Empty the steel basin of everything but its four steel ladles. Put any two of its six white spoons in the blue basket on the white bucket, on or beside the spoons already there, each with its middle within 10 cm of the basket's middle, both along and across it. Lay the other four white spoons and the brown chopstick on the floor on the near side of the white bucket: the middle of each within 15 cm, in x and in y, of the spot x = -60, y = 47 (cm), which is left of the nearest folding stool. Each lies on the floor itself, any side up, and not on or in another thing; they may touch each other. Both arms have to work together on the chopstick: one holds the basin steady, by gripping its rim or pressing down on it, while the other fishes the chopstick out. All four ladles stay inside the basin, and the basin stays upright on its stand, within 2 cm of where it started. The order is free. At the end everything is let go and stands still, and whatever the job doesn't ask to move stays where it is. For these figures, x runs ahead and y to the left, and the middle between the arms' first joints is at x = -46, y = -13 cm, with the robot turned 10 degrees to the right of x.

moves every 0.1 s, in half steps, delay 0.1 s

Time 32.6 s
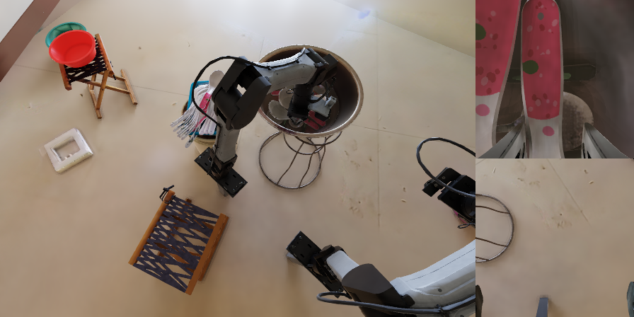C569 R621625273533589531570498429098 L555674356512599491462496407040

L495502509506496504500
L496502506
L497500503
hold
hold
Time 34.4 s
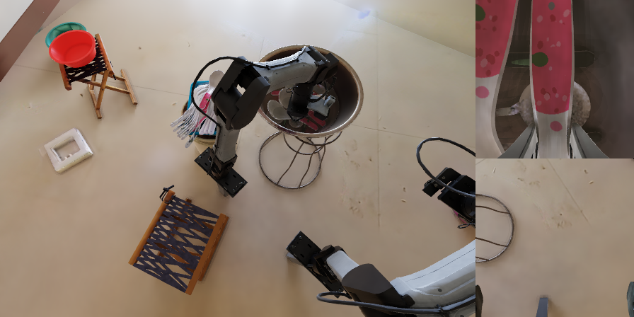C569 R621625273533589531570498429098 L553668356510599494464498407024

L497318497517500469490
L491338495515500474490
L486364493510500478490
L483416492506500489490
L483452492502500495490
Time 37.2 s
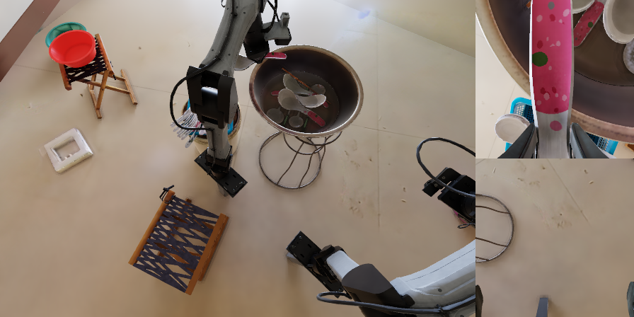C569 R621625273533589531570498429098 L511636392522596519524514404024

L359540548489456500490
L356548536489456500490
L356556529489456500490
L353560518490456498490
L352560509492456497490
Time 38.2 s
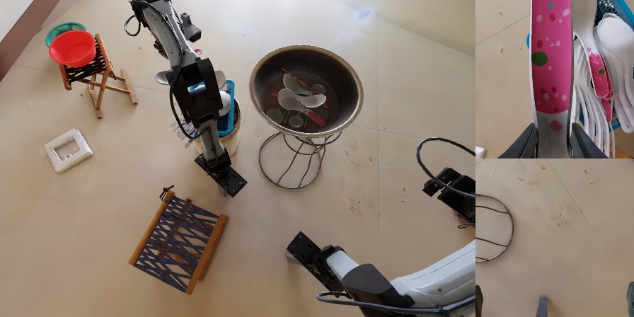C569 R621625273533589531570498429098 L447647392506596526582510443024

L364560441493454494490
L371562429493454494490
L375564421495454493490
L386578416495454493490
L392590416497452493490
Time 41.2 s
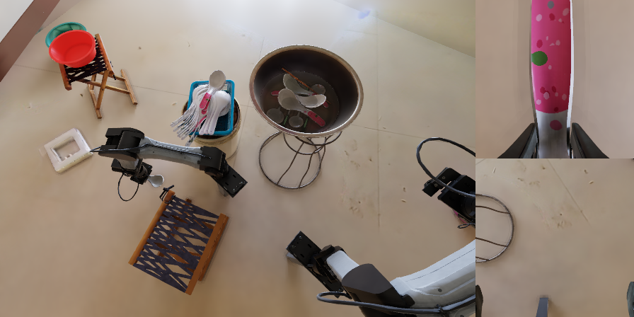C569 R621625273533589531570498429098 L377779335480597510540499592024

L528546494494496496490
L533540495493496494490
L533536495493498494490
L532532493493498494490
L530530494493498494490
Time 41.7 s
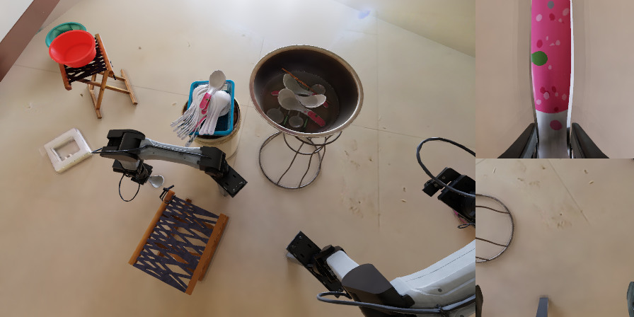C569 R621625273533589531570498429098 L377781335479597510539499592024

L532530493493498494490
L532530493493498494490
L531528495493498494490
L523518497494498496490
L510506498
hold
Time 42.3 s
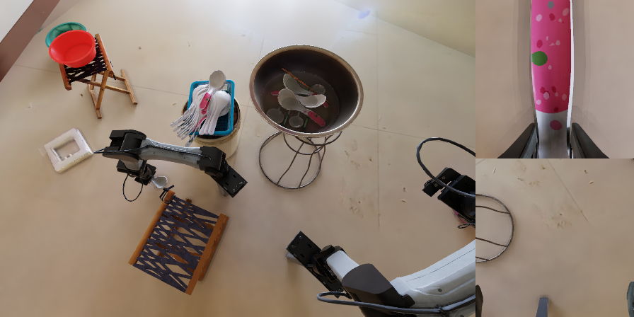C569 R621625273533589531570498429098 L381785335482598507539501592024

hold
hold
hold
hold
hold
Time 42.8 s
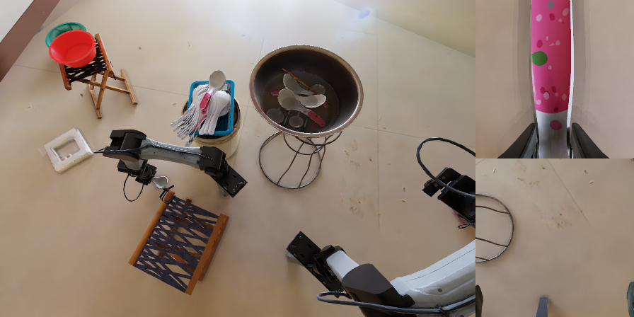C569 R621625273533589531570498429098 L381785335482598506538501592024

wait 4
L498498501502500499521
L498498501502500499521
L498498501500500500517
hold
hold
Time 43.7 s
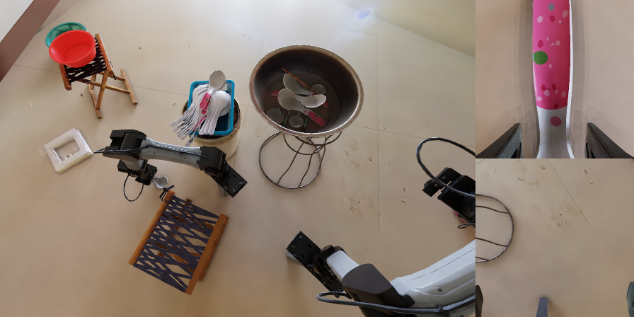C569 R621625273533589531570498429098 L382785334482598506538501592044

hold
hold
hold
hold
hold
L496498500
L496498500
L496498500
L496498502
L494498502
L496498500
L496498500
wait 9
L492474501
L488448503
L485418504
L480400504
L488384503502510499516
L502374499501520497516
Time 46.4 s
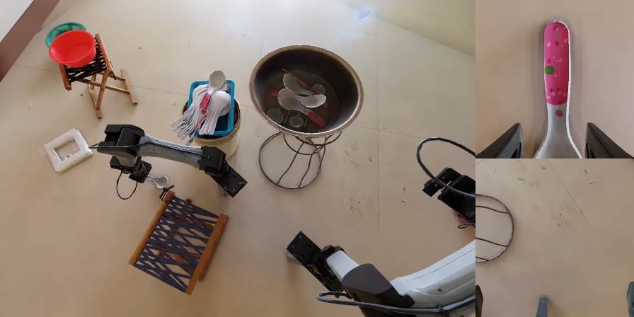C569 R621625273533589531570498429098 L376770336479597507538502592051

L523360499500538496508
L530350500500552496500
L537344506502562495500
L544344511502568495500
L558348523503572492500
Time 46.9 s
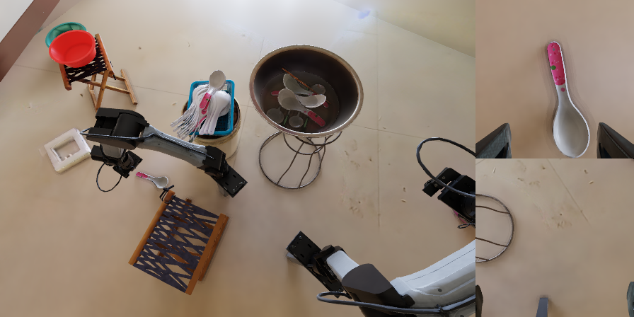C569 R621625273533589531570498429098 L375737336477597512562505579060

L572354530502574488500
L583360541502574488500
L590366548503574486500
L602372565502576484500
L605374572504574483500
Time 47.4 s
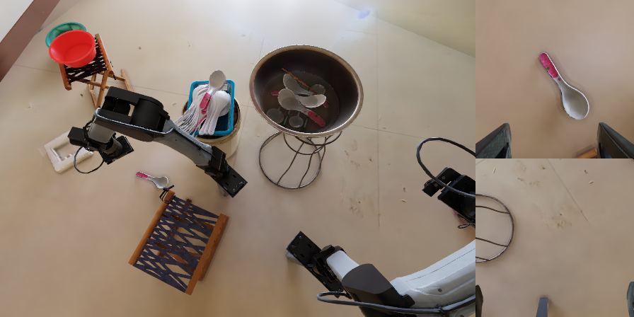C569 R621625273533589531570498429098 L383705342482596519588507547060

L604372579504574485500
L600368581505570487500
L605372583504570489500
L613378584503570488500
L622386585503570486500
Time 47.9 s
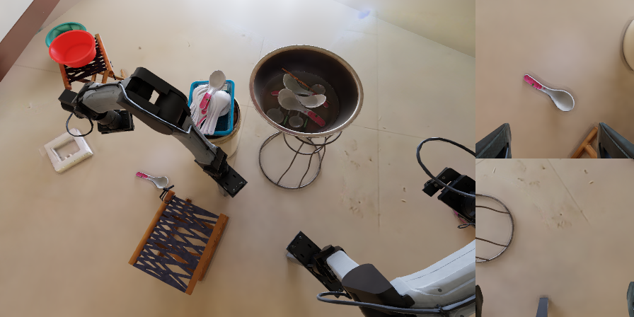C569 R621625273533589531570498429098 L396678358491596525600507505060

L624392586503570486500
L634406588502570484500
L643418589502570484500
L654440588502568484500
L659454586502566484500
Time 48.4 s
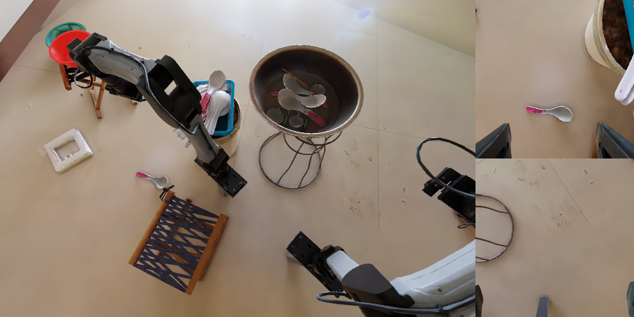C569 R621625273533589531570498429098 L414660376503596527594507465060

L665464579503564486500
L663466576503562488500
L667466563503560488500
L669464553504560489500
L673464539503560488500
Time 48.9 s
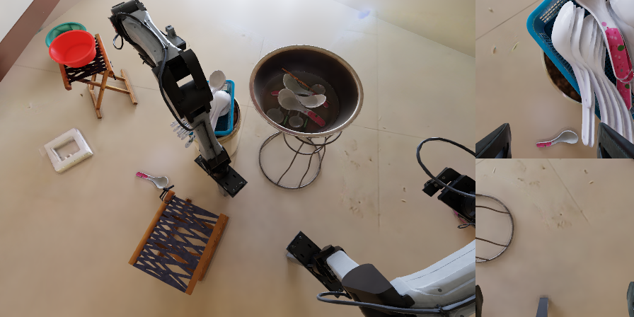C569 R621625273533589531570498429098 L448653395518596522568504426060

L675464527502560488500
L675462512503560488500
L676464498503560488500
L675466481503560488500
L675464470503560488500
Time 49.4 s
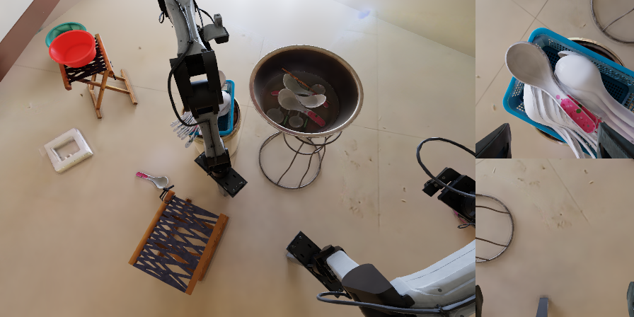C569 R621625273533589531570498429098 L482647400528595515532505405060

L673468456503560488500
L668474445502560488500
L664484431498558490500
L661492424494558492500
L656500417492558491500
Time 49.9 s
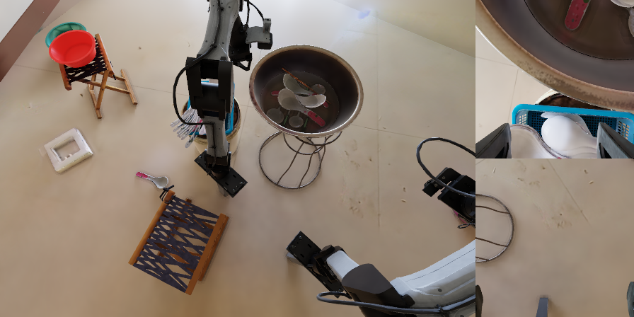C569 R621625273533589531570498429098 L512643393533594506495508400060

L652504413490558491500
L638506416488554492500
L630510422487550495500
L605518440486540497500
L583522449486532497500
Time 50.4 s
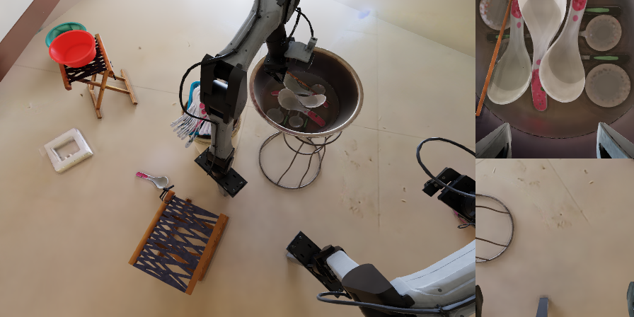C569 R621625273533589531570498429098 L543643377535593492456508411060

L558520462487522499500
L546514469488518498500
L533510479488512498500
L522512484488508498500
L512512486487506499500
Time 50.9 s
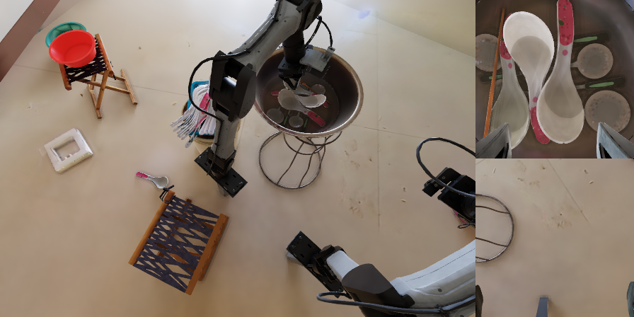C569 R621625273533589531570498429098 L550644374534593488448508415060

L512512486487504499500
L512512486487504499500
L512512488487504499500
L509512490489504500500
L507506491494504501500
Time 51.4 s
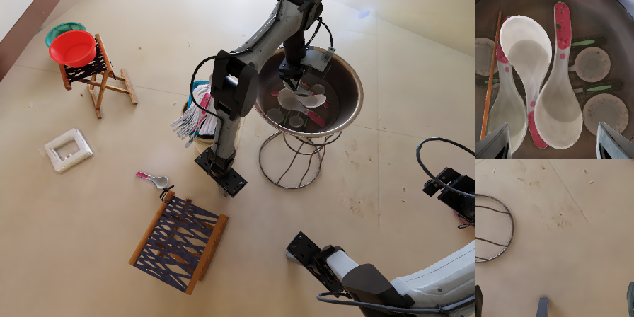C569 R621625273533589531570498429098 L551645373533593483447504415060

L503500492
L500498496
hold
hold
hold
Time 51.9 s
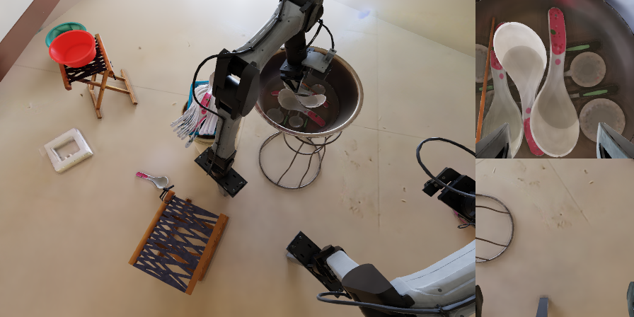C569 R621625273533589531570498429098 L552645372533593481446503416060

L492514506512500502531
L486528508523502503531
L472550512542504506516
L466556521561506506500
L471564534567504504500
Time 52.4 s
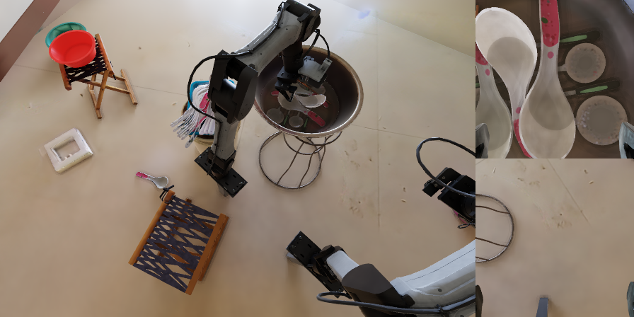C569 R621625273533589531570498429098 L548654369529595488443507418090

L486570549565502500500
L505568557551500498500
L516560556538498497500
L521538550528498494500
L519528540522498495500
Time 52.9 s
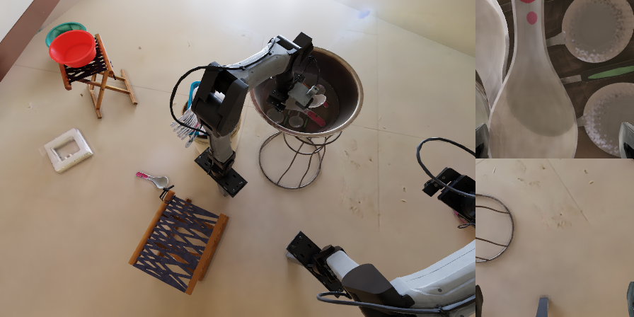C569 R621625273533589531570498429098 L546668372528596508440524423090

L513526529516498497500
L507528521512496502500
L501522517510496502500
L500516515508496503500
L497512512508496503500
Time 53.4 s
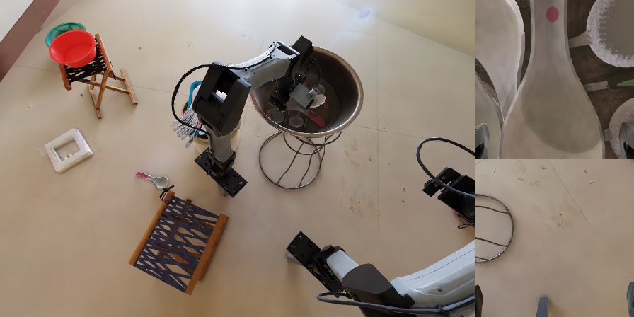C569 R621625273533589531570498429098 L548670374530595512441528425090

L497510512506496504500
L494510511506496504500
L494510511506496504500
L495510509505498502500
L496508506
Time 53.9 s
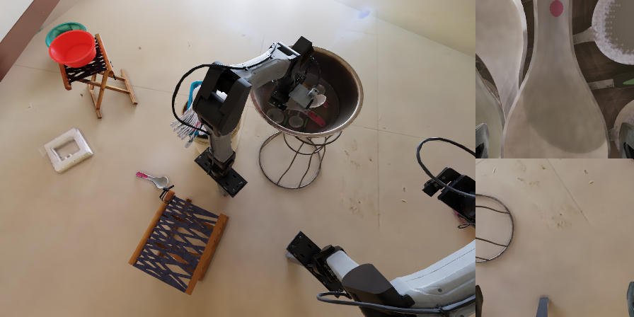C569 R621625273533589531570498429098 L547671375529595514441529425090

L499502503
hold
hold
hold
hold
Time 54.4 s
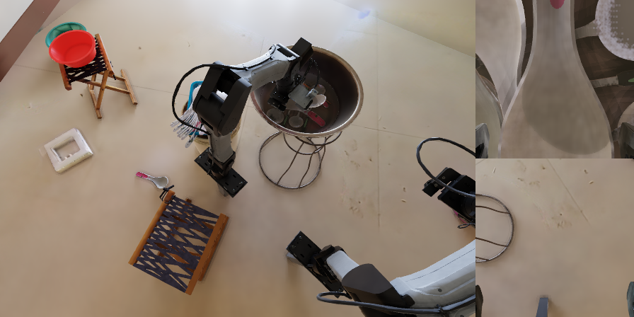C569 R621625273533589531570498429098 L547672376528595516441530425090

L499500498500500500460
L499498498500500500460
L499500498500500500479
L499498498500500500483
L499498498500500500483
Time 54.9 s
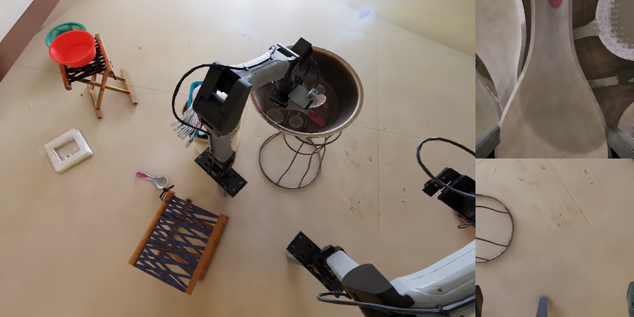C569 R621625273533589531570498429098 L547672376528595516441530425068

L499498498500500500483
L499474498
L499450498
L500408500
L503372503
L501350502
L492352492
L485378485492500506490
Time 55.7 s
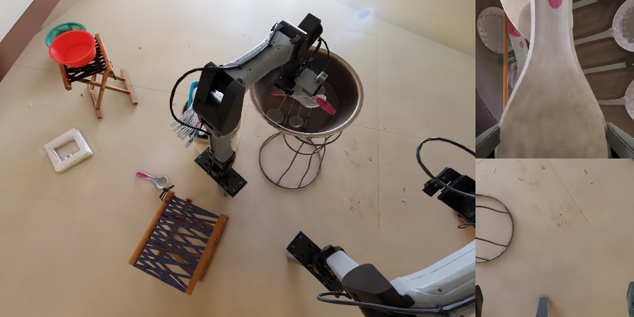C569 R621625273533589531570498429098 L549651378532593519442535426068

L483406481487500510490
L481456480486500513490
L483486481488500512490
L484508483489500509490
L492506491493500505490
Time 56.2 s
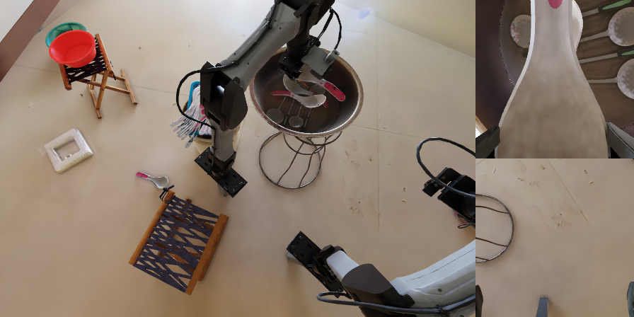C569 R621625273533589531570498429098 L548635376529594517441532425068

hold
hold
hold
hold
L503496503
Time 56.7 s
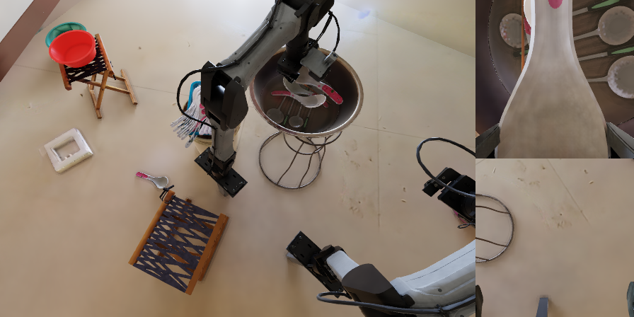C569 R621625273533589531570498429098 L547636376528595515441529425068

L503494503
L503494501
hold
hold
hold
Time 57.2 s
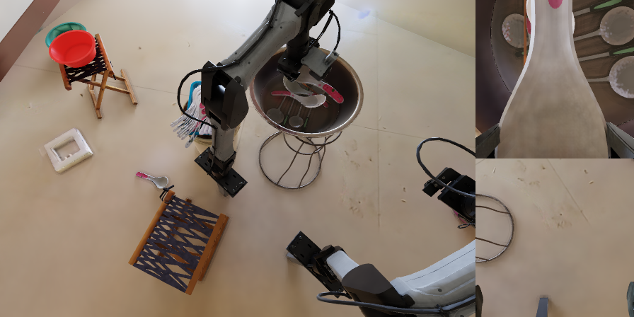C569 R621625273533589531570498429098 L547635376528595516441530425068

L473498518498488501490
L448496536496476502490
L406492560496460500490
L379490574496450500490
L360486575496444500490
L355482569497442497490
L349482554498442496490
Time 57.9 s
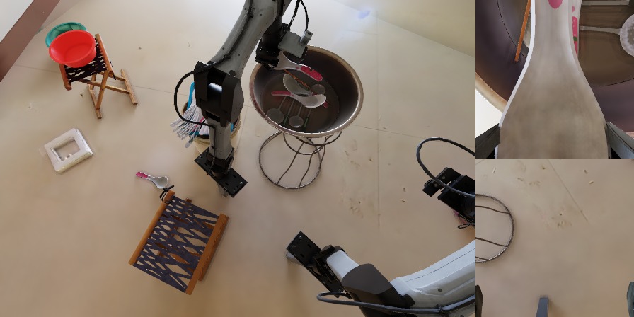C569 R621625273533589531570498429098 L523634392521595522470528409068

L347488544498442496490
L344498526498442494490
L342504513498442494490
L341516499495442493490
L343522494495442493490
